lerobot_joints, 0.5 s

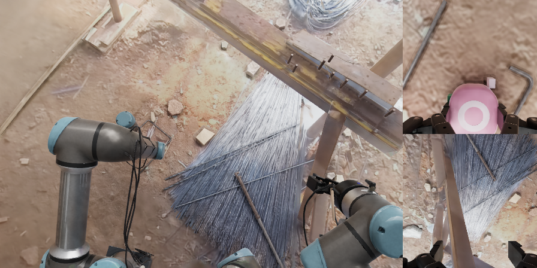R joints 46 -126 110 -94 -69 -41, 378 -303 716, 48 3 -88, -1 100 2, 87. L joints 93 -29 103 -164 -90 5, 571 412 22, 0 0 -100, 3 100 0, 63. Camera 145 -7 1506, 34 7 -94, 21 -98 0
{"right_j1.pos": 45.9, "right_j2.pos": -126.0, "right_j3.pos": 109.5, "right_j4.pos": -93.8, "right_j5.pos": -69.5, "right_j6.pos": -41.2, "right_grip.pos": 99, "left_j1.pos": 93.0, "left_j2.pos": -28.8, "left_j3.pos": 103.1, "left_j4.pos": -164.5, "left_j5.pos": -90.1, "left_j6.pos": 4.9, "left_grip.pos": 72}

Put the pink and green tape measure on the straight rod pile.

{"right_j1.pos": 45.9, "right_j2.pos": -126.0, "right_j3.pos": 109.5, "right_j4.pos": -93.8, "right_j5.pos": -69.5, "right_j6.pos": -41.2, "right_grip.pos": 99, "left_j1.pos": 93.0, "left_j2.pos": -33.1, "left_j3.pos": 105.0, "left_j4.pos": -162.0, "left_j5.pos": -90.1, "left_j6.pos": 4.9, "left_grip.pos": 27}
